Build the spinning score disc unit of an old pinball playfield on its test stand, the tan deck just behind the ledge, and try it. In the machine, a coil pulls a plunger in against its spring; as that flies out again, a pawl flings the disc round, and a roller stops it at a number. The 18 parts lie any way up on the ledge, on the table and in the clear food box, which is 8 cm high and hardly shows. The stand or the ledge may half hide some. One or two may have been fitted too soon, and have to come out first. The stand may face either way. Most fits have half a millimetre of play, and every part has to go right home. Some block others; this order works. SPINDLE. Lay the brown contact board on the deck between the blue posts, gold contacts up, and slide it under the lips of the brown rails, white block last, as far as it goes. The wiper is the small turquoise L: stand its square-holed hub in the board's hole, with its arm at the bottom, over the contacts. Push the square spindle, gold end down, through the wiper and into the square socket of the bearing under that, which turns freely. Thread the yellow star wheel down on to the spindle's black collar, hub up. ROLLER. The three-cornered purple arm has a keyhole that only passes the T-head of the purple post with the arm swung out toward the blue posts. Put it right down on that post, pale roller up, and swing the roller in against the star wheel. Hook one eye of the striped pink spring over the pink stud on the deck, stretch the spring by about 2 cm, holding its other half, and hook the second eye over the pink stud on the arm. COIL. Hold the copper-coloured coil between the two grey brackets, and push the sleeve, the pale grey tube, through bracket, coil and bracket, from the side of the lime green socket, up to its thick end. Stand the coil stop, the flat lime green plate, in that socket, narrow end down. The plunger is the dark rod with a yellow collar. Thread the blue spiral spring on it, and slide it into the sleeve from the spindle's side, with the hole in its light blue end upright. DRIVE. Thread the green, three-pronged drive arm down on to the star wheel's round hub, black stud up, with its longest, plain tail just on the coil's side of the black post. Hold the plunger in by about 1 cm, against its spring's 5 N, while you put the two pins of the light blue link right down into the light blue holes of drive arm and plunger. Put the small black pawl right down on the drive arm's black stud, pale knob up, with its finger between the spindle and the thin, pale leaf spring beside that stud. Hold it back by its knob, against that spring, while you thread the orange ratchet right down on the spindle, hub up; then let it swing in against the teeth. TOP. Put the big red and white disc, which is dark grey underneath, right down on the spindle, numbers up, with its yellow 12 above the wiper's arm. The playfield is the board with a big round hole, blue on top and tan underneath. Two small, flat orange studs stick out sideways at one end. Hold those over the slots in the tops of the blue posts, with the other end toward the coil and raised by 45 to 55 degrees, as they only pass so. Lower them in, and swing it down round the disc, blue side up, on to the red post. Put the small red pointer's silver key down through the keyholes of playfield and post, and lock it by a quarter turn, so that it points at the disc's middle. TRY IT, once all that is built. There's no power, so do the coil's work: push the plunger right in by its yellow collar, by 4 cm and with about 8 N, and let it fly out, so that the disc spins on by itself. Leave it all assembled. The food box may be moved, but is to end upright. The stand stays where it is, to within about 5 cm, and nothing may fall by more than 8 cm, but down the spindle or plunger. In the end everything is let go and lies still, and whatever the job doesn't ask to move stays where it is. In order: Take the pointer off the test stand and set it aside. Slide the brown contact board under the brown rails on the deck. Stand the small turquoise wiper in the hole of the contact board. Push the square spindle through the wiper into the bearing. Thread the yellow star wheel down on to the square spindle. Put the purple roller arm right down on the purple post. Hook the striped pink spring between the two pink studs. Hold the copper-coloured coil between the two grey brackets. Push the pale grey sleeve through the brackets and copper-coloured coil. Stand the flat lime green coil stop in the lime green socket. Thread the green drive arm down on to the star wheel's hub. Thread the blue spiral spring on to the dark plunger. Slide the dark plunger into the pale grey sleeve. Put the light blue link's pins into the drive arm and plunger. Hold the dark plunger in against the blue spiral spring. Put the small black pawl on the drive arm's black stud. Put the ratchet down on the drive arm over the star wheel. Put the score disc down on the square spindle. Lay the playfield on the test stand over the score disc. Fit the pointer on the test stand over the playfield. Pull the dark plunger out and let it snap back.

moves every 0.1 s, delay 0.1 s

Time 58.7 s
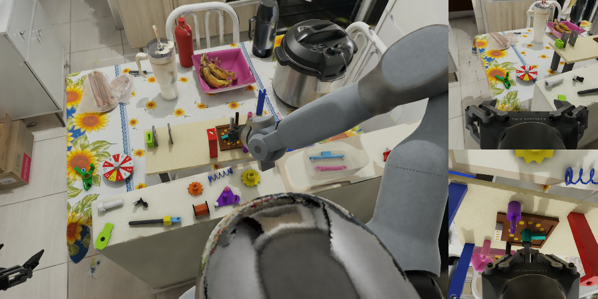C558 R508703398473572564408500461010e583578337 L383684300512561578599498486102e421646165

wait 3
R500501500500500500521
R500501500500500500521
R500500500500500500518
R500499501500500500506
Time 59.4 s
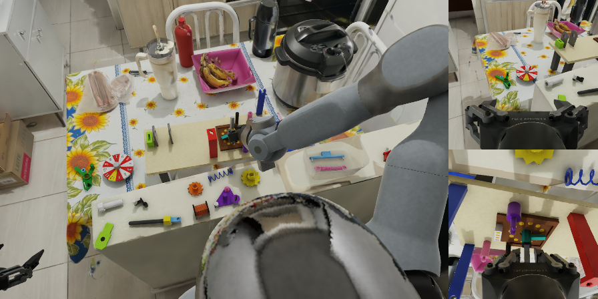C558 R508703398472572564408500461029e584578337 L383684300512561578599498486102e421646165

hold
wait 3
R502495496
R503491491
R507483482
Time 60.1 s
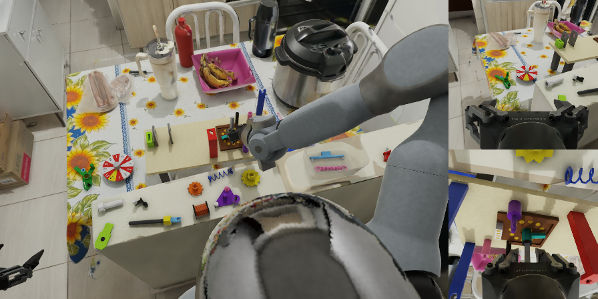C558 R509701397472572564408500461030e585577335 L383684300512561578599498486102e421646165

R510476475
R509483478499495497510
R507495483497489494510
R509501485495483491507
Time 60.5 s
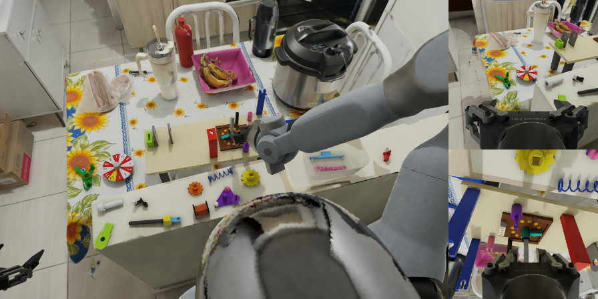C558 R512695389471573562410502456035e590571329 L383684300512561578599498486102e421646165

R511500484494479490500
R513499485495478491500e520492481
R514499486496478492500e520495483
R513500485495478493500
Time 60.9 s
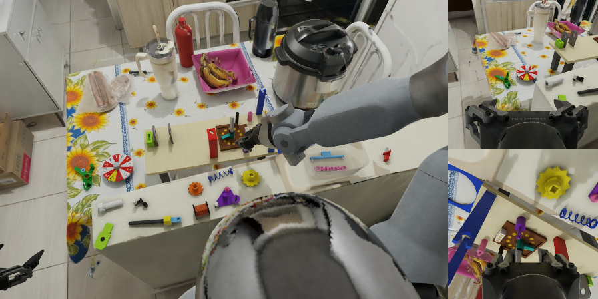C558 R516696381464583543433509427039e597567321 L383684300512561578599498486102e421646165

R513500486495477494500
R513500488496477495500
R514500487497477495500
R513501486497476497500
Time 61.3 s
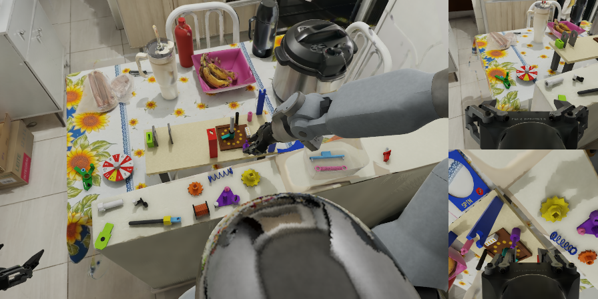C558 R521696374459588524464508407039e602566317 L383684300512561578599498486102e421646165

R512501486497476498500e511505498
R511502487497476499500
R510502487497476500500
R511505486497476501500
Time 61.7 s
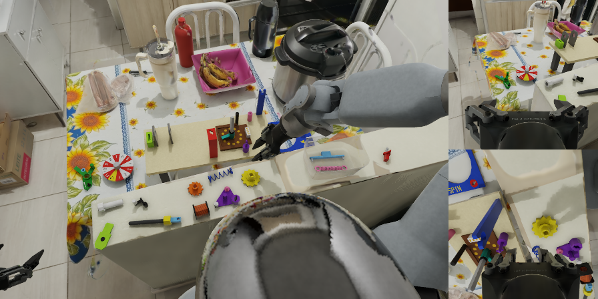C558 R525697367456590504500504400039e605568317 L383684300512561578599498486102e421646165

R511506486497476503500
R509507489497479503500
R507507492498483503500
R504506495499489502500
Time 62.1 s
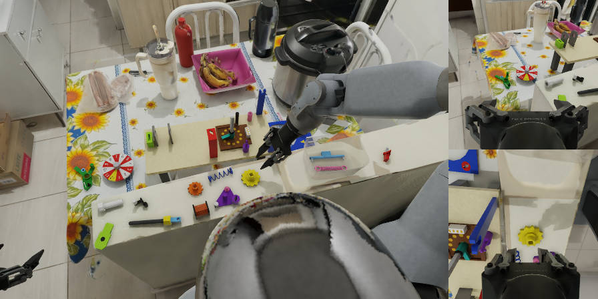C558 R529699362454588486531501405039e606571320 L383684300512561578599498486102e421646165

R502504497499493502500
R500502498500496501500
hold
hold
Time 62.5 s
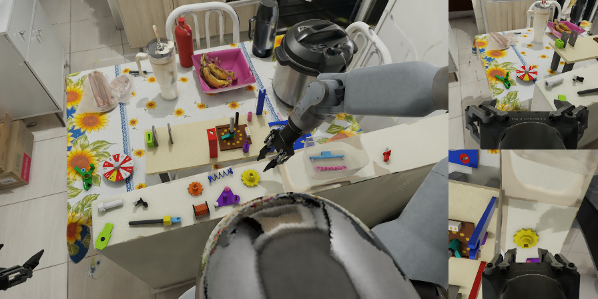C558 R530700361454587483537501407039e606573322 L383684300512561578599498486102e421646165

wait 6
R493513498
R486526495
R487526492
R491518494
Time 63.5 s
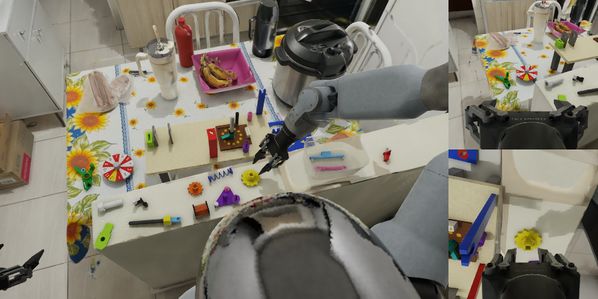C558 R526707359454587483537502407039e603575326 L383684300512561578599498486102e421646165

R494513497
R495513497
R497509498499500500488
R499505499499500500488
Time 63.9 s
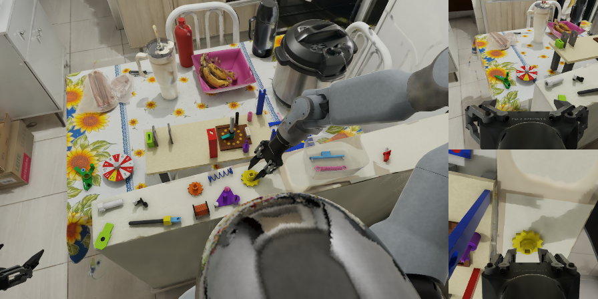C558 R523712358454587483537501407036e601578329 L383684300512561578599498486102e421646165

R500502501500500500464
R500500501500500500470
R500500501500500500481
R500500501500500500481
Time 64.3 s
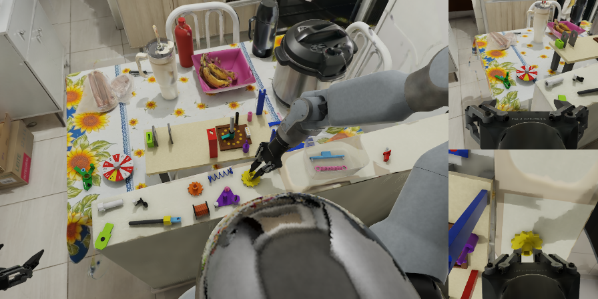C558 R523712358454587482537501407020e601578329 L383684300512561578599498486102e421646165

R500500501500500500481
R500494501
R500488501
R500473502
R500463501
R500474502
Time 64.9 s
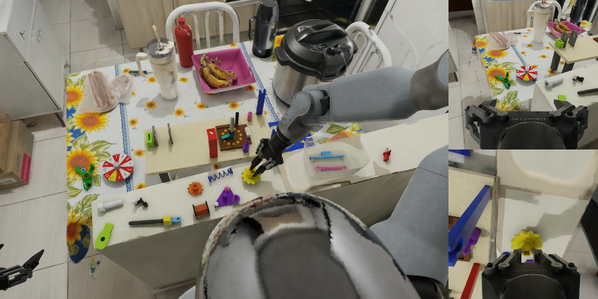C558 R523705358454587482538500407020e602576327 L383684300512561578599498486102e421646165

R500491501
hold
hold
hold
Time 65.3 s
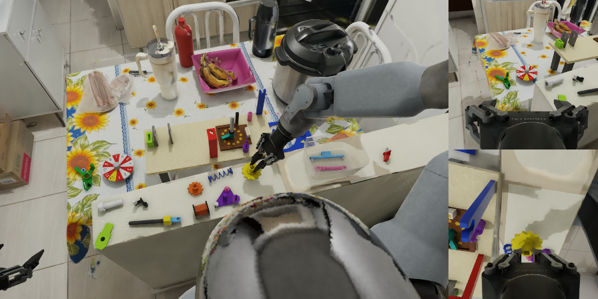C558 R523701358454587482538501407020e603572324 L383684300512561578599498486102e421646165

hold
R499486504
R498473507
R492462524
R488459534502499500490
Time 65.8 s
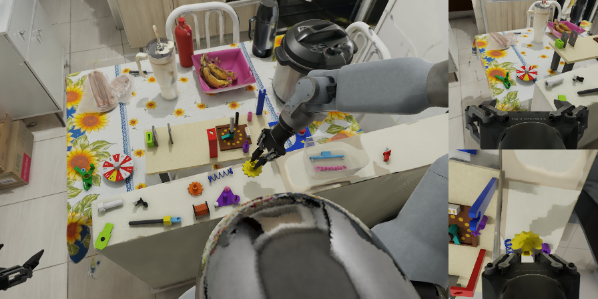C558 R522693360454586481537499407020e602571323 L383684300512561578599498486102e421646165

R485464546
R483470551502499500490
R482480555
R481485557
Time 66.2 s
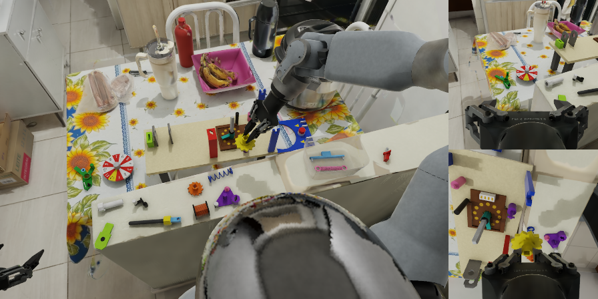C558 R516680378454587481539500408020e594571326 L383684300512561578599498486102e421646165

R483491550502499500490
R485495543
R488498530
R492499521
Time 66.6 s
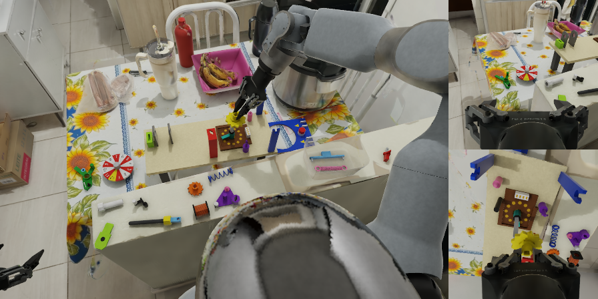C558 R510678392454587481539501408020e586575334 L383684300512561578599498486102e421646165

R495499510
R497500504
R498500501
R498500501
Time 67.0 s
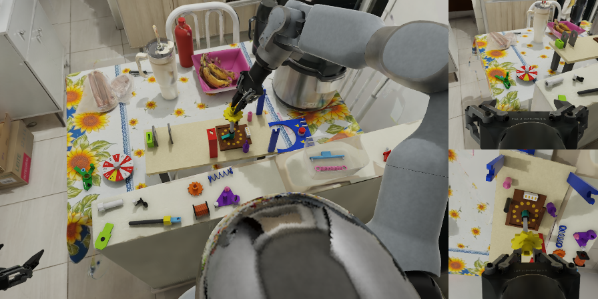C558 R509678396454587482539501408020e583577336 L383684300512561578599498486102e421646165

R498500501
R498500500
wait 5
R500502501
R500504501499499500490
R500505501
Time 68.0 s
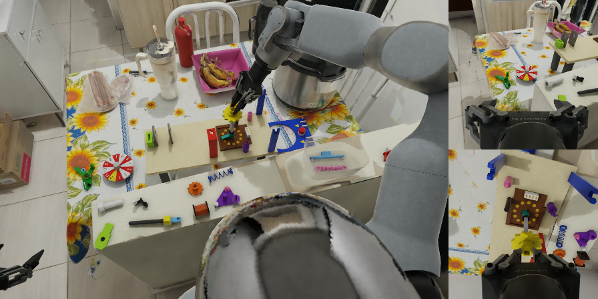C558 R509678396454587481540501408020e583578337 L383684300512561578599498486102e421646165

R500505501
R500504500
R500505501
R501505500
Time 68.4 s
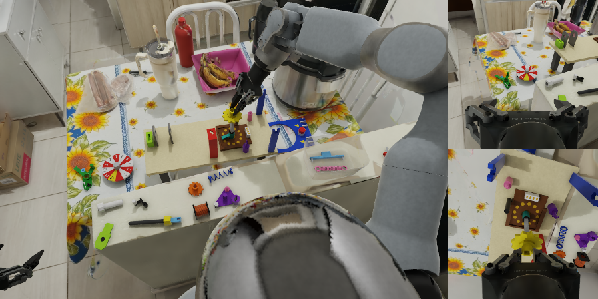C558 R508680396454587481540501408020e582579338 L383684300512561578599498486102e421646165

R501506500
R501506500
R502507499
R502508499
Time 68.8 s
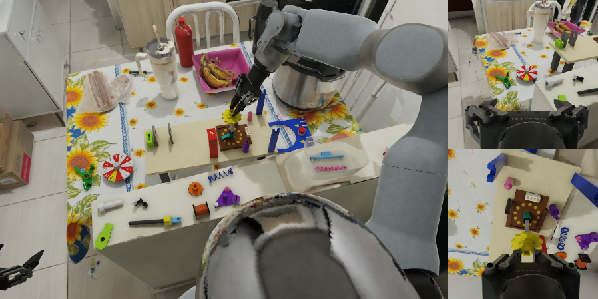C558 R508682397454587481540501408020e582580338 L383684300512561578599498486102e421646165

R502510499
R502511499
R501511499
R501511499
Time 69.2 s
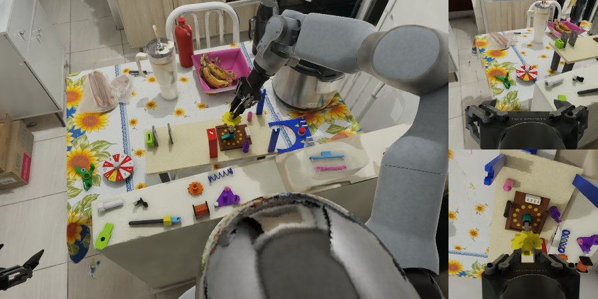C558 R508685397454587481540501408020e582581339 L383684300512561578599498486102e421646165

R501511499e504506503
R502511499e505506503
R501510499
R502510499
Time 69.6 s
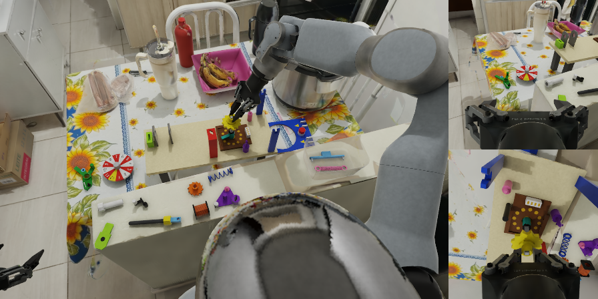C558 R508689396454587481540501409020e582583340 L383684300512561578599498486102e421646165

R501510499
R502510499
R502511499
R502511499
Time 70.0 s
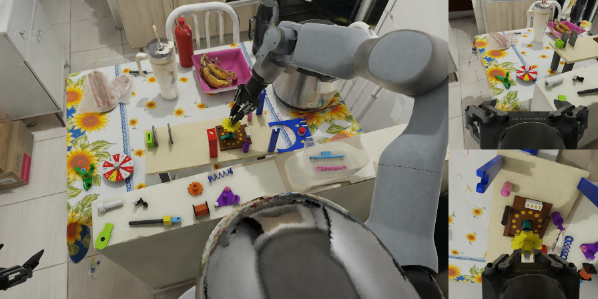C558 R508693396454587481540501408020e582585341 L383684300512561578599498486102e421646165

R502511499
R502510499
R501511500
R501511500
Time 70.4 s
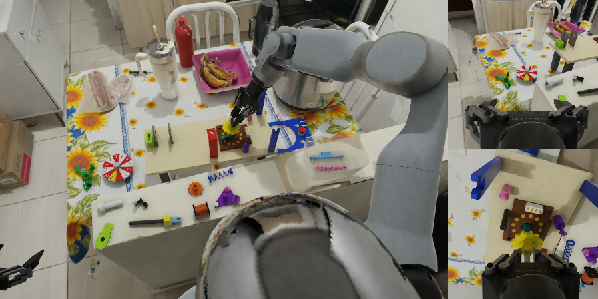C558 R508696396454587481540501408020e582587342 L383684300512561578599498486102e421646165

R501511500
R503510499
R504510499
R502505499
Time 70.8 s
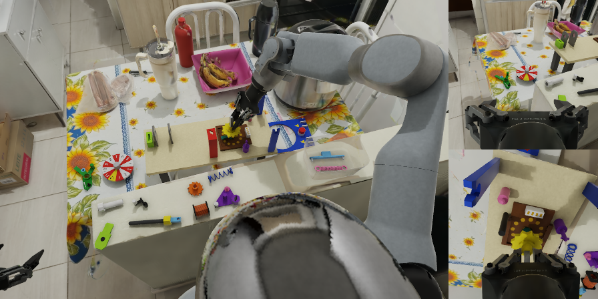C558 R508700396454587481540501409020e582588343 L383684300512561578599498486102e421646165

R500500500
hold
hold
hold
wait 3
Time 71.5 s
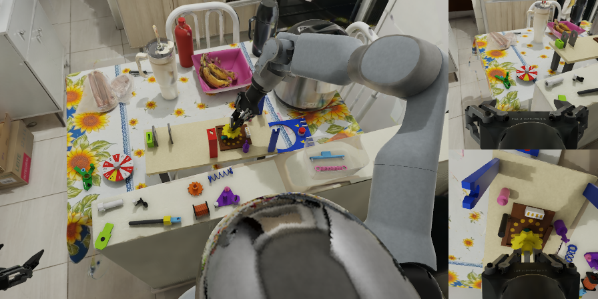C558 R508700396454587481540501408020e582588343 L383684300512561578599498486102e421646165

R501500500501500500521
R501500500501500500521
R501500499500500500518
R501500500500500500506
hold
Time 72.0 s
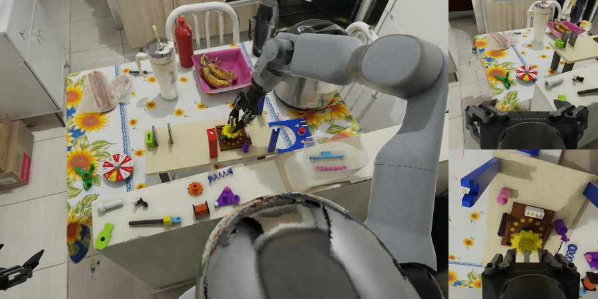C558 R508700396454587481540501409038e582588343 L383684300512561578599498486102e421646165

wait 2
R504495502
R506489503
R512477506
R516468508
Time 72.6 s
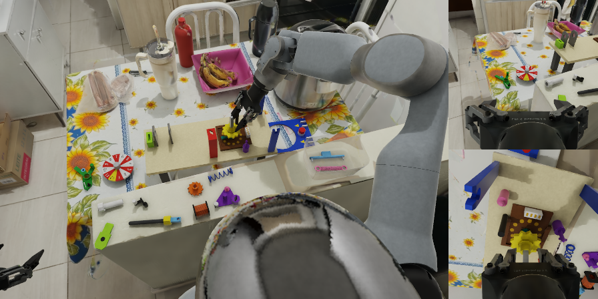C558 R510697396455587481540501409039e582587342 L383684300512561578599498486102e421646165

R506466515501501499494
R493470519501502498494
R481473496502503496500
R477474473502503495500
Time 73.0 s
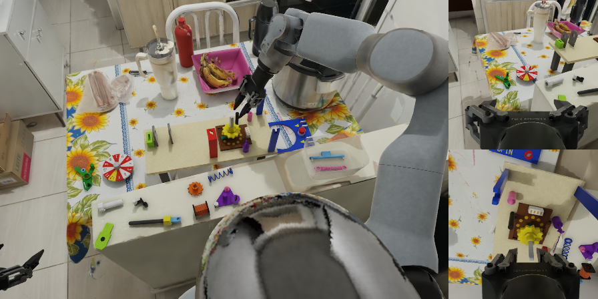C558 R511684401457589484537501407034e582581338 L383684300512561578599498486102e421646165

R479485450501502494500
R484498441501502494500
R490508435500502494500
R493513436500502494500
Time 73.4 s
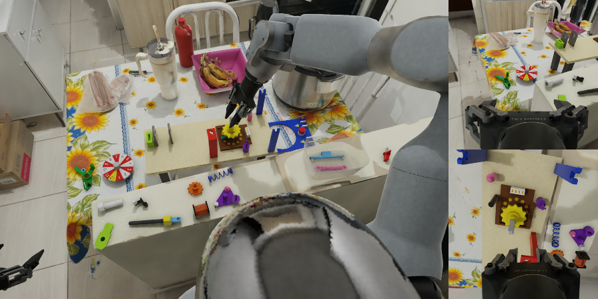C558 R505681381463592489532501405033e582569329 L383684300512561578599498486102e421646165

R495519438500502494500e506485482
R496522439500503494500e506489486
R498525440500503495500
R500527442500502494500
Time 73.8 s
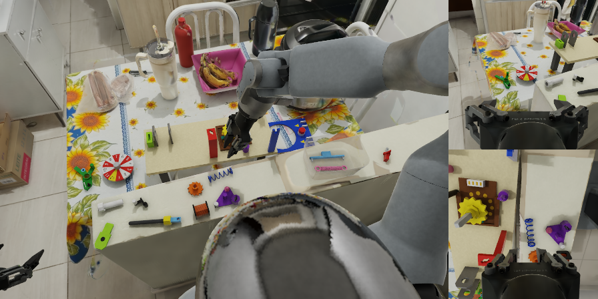C558 R504689360470595493526501404033e584563323 L383684300512561578599498486102e421646165

R502527451500502494500
R503525459500501495500e499503504
R503519472500501497500e504507507
R501513479
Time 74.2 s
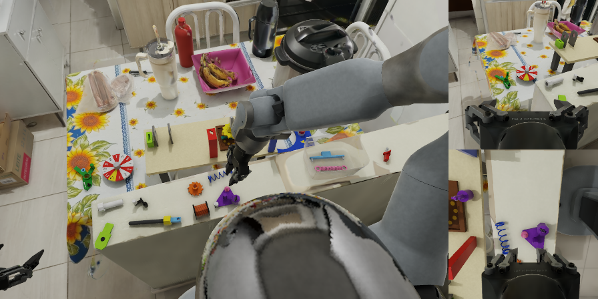C558 R505699345476597495524501403033e583562322 L383684300512561578599498486102e421646165

R500506490
R500503495
hold
hold
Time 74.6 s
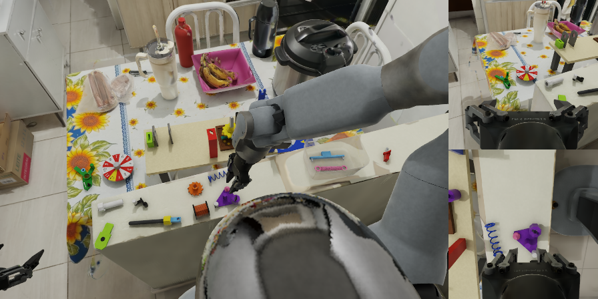C558 R506700343476597495524500403033e583564324 L383684300512561578599498486102e421646165

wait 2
R497514497
R494529497
R494529494
R495520496e499518518
R495514500e504517515
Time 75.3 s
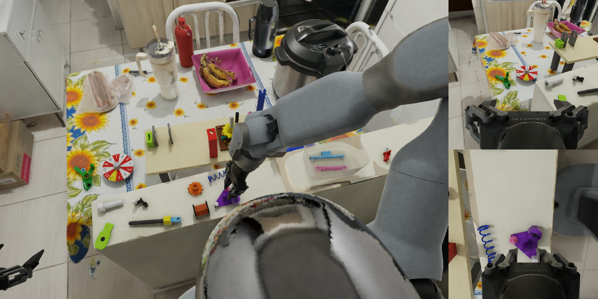C558 R504709341476597494524500403033e580568329 L383684300512561578599498486102e421646165

R495513500
R497508500500499501487
R498504500500499500487
R498502501500500500470
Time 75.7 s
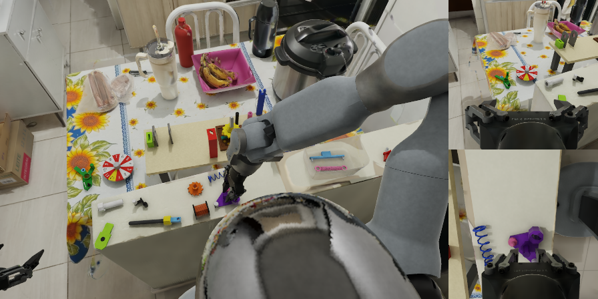C558 R503713341476597494524500403027e580573333 L383684300512561578599498486102e421646165

R499501501500500500477e504505503
R500500501500500500487e505504502
R500500501500500500488
R500500501501500500488
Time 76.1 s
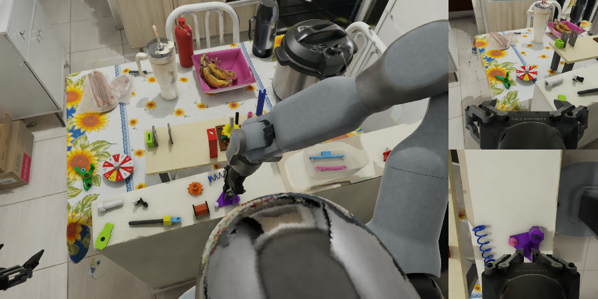C558 R502714341476597494524500403013e581574334 L383684300512561578599498486102e421646165

R500500501500500500488
R500494500
R500489500
R499473502
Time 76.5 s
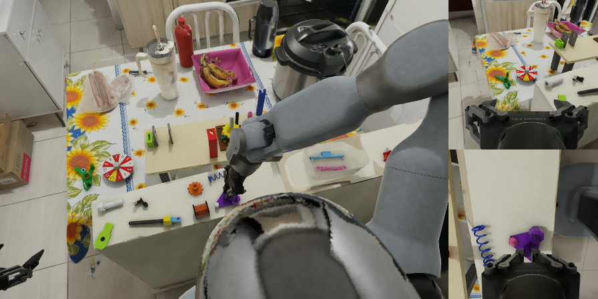C558 R503712341476597494524500403013e582573332 L383684300512561578599498486102e421646165

R499462501
R498473502
R499490502
hold
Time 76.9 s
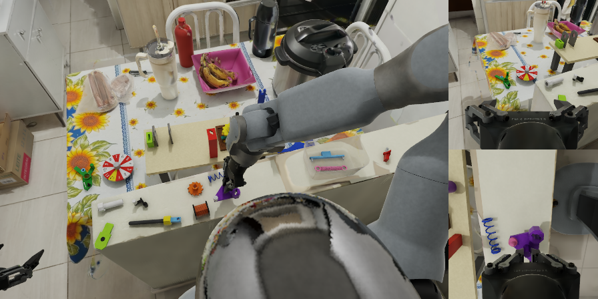C558 R502703341476597494524500403013e585568328 L383684300512561578599498486102e421646165

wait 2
R502499503504505501490
R504498506507511502490
R507498508507518503490
R509497511506522503490
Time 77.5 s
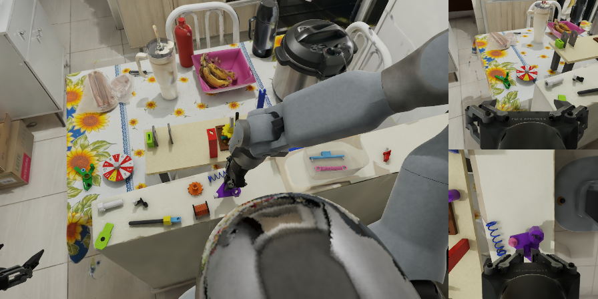C558 R503702344473596503512507401013e587568326 L383684300512561578599498486102e421646165

R511497511505524503490e503491489
R510497512504525503490e498490490
R511497513503524504490
R509498513503524505490
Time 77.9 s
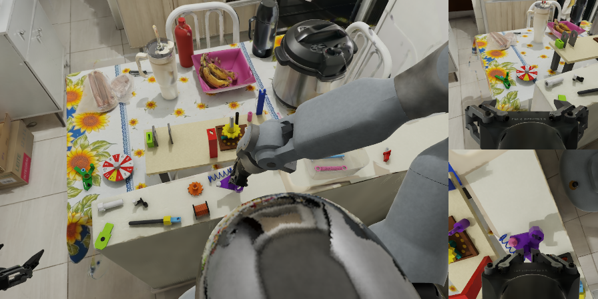C558 R507701350473594521472513405013e590566323 L383684300512561578599498486102e421646165

R510497514502525505490
R509497513500525505490
R509496515500525506490
R509497515500525506490
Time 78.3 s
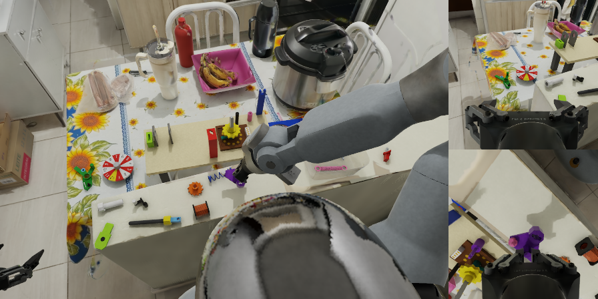C558 R511700356475592531438510422013e592566323 L383684300512561578599498486102e421646165

R509497515499525506490
R508497515499525506490e510510505
R507496517499525507490e512511506
R507497515498525507490
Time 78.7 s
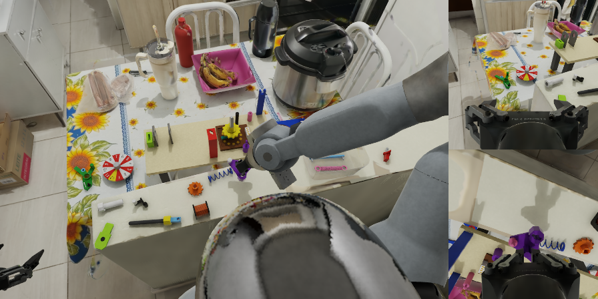C558 R515699362480591537416503446013e594568324 L383684300512561578599498486102e421646165

R508496517497525506490
R508496517497525506490
R508496518497525506490
R508496517497525505490
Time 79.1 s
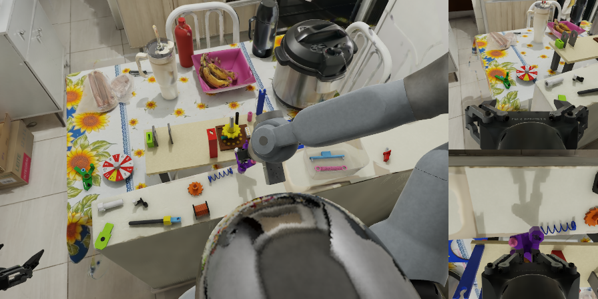C558 R519698368487591538402492484013e596571326 L383684300512561578599498486102e421646165

R508495518497526505490
R508496518496526504490e504512509
R508496518496526503490e502512510
R507496518496526503490
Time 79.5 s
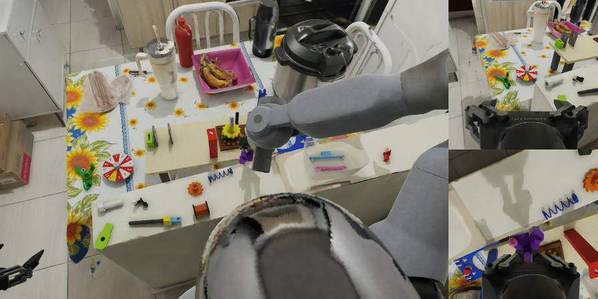C558 R523697374496593536403488522013e596574329 L383684300512561578599498486102e421646165

R508496518496525502490
R508496518496526501490
R508496518495526500490
R508496518495525499490
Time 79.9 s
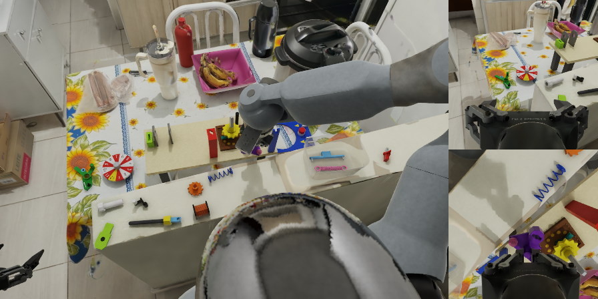C558 R526695379505596529416489553013e594577332 L383684300512561578599498486102e421646165

R507496517495521497490
R505497514495518496490
R502498510496512497490
R501499507497507498490
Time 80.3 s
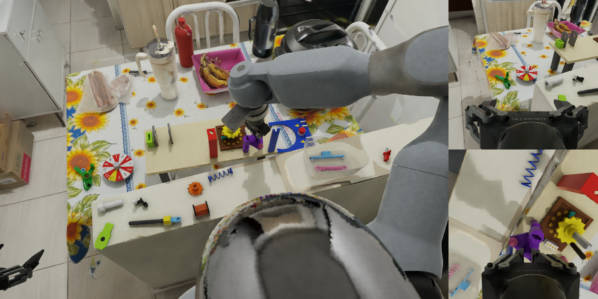C558 R529694384517597518434498575013e587578335 L383684300512561578599498486102e421646165

R501499503498503499490
Re492496499
Re494496499
R500499502
